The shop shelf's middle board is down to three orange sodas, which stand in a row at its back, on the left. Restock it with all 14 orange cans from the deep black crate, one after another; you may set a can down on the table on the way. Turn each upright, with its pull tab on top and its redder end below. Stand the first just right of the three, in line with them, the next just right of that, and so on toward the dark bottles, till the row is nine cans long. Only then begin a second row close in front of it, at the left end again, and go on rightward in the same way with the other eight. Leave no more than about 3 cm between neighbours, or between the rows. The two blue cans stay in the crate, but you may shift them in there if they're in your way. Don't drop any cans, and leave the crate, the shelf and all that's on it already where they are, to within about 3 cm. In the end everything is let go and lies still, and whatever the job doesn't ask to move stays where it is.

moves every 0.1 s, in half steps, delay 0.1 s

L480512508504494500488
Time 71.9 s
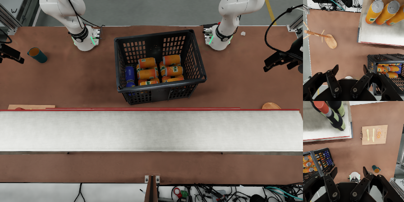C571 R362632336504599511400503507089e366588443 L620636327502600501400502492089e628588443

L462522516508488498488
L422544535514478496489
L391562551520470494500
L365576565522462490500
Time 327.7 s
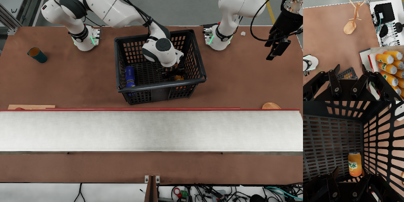C571 R538731367530596501595470508081e421623418 L619638347507597476470480407080e642591478

R526502494498494494500 L502500506
R520496494498496496500
R516494496 L498498496
R516492496 L498500494
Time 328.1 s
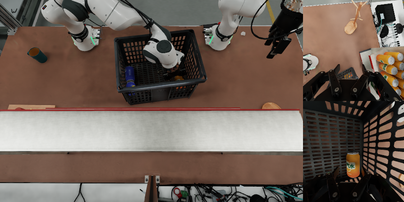C571 R540732366531595501594469511081e422625417 L620638349507597476472479406080e643591481

R514494498 L498500494
R512496498 L498500494
R508500498 L498500496
R504502498 L498500496
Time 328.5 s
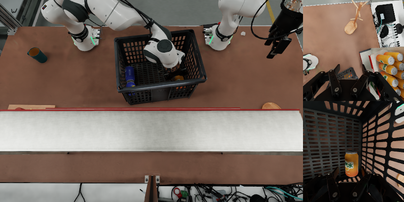C571 R542731366532595501594468513081e422625416 L620638349507597476472479406080e643591481

L498500496
L498500496
L498500496
L498500496
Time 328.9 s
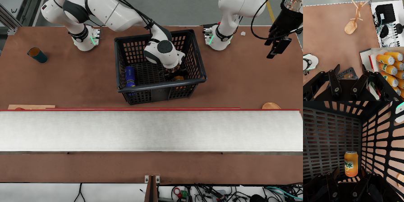C571 R542731366532595501594468513081e422626416 L620638349507597476472479406080e643591481

L498500496
L498500496
L498498496
L498496496
L498496498
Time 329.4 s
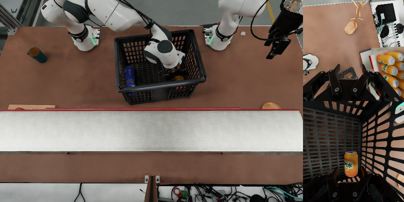C571 R542731366532595501594468513081e422626416 L620639349507597476472479406080e642591480

hold
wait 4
R504516500
R510532502
R514544502
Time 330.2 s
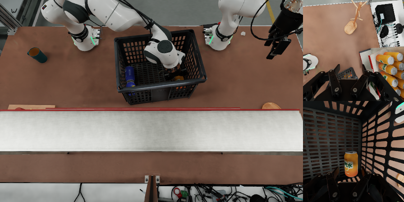C571 R542732366532595501594468513081e422627415 L620638348507597476472479406080e642591480

R520550500500502498500
R522550500
R524546498
R524540498
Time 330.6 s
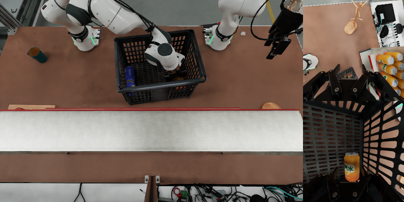C571 R543738367532595502594468512081e424630415 L620638348507597476472479406080e642591480

R524536498
R524536496
R522536496
R522538496
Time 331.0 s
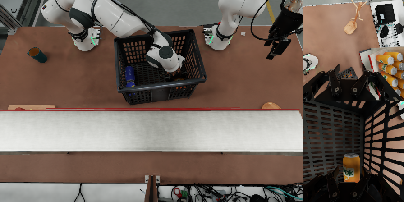C571 R545743367533594502594467512081e426634414 L620638348507597476472479406080e642591480

R520538496
R518528494
R514518494
R510510492
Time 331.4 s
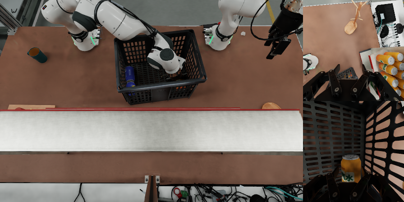C571 R547747367533594502594467512081e427637413 L620638349507597476472479406080e642591480

R508506492
R506506494
R506506494
R506508496498502500460
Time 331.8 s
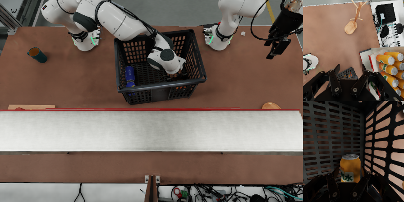C571 R547747367533594502594467512081e428638413 L620638349507597476472479406080e642591480

R504506498498500500460
R502504498498500500460
R500504498500500500460
R498504498500500500460
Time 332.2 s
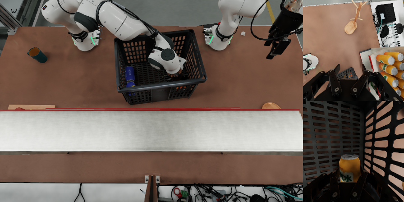C571 R548747367533594501594467512067e428638414 L620638349507597476472479406080e642591480

R498504498500500500460
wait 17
R494492502
R490480502
R486468502
R480456502
R472430504
R464404506
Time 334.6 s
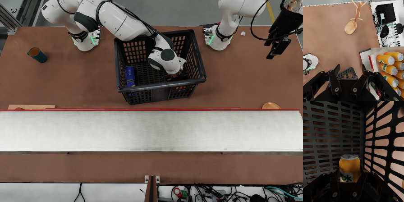C571 R548747365533594500594467512067e428638414 L620638349507597476472479406080e642591480

R446358517504502502490
R426320531508502502490
R399294549516510504490
R377284567524518504490
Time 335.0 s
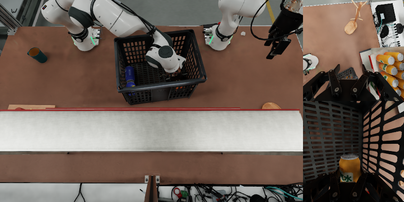C571 R544736362534594499594466510067e423630415 L620638349507597476472479406080e642591480

R359286570530526504490
R349296566532532502490
R343306554534538496490
R342316546534542492490
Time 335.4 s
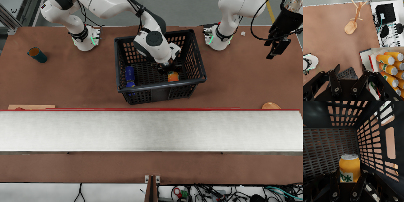C571 R529708365535594507594466492067e409610420 L620638349507597476472479406080e642591480

R342326532534546488490
R342332524534548484490
R344342512536554474490
R344350500536558468490
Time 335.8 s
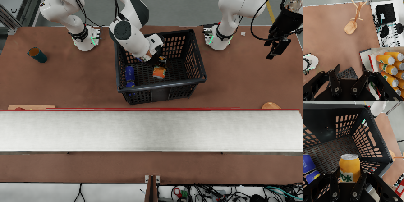C571 R507682361547587513582462458067e391595432 L620638349507597476472479406080e642591480

R344364482536560460490
R344372472533562454490
R350386458531564446490
R353396450531564440490
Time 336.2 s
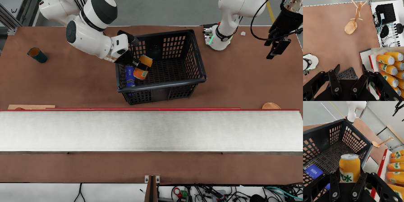C571 R485664348570571507551457425067e379589442 L620638349507597476472479406080e642591480

R357410440529566436490
R361420434527568432490
R365430425525570430490
R367438419521572430490
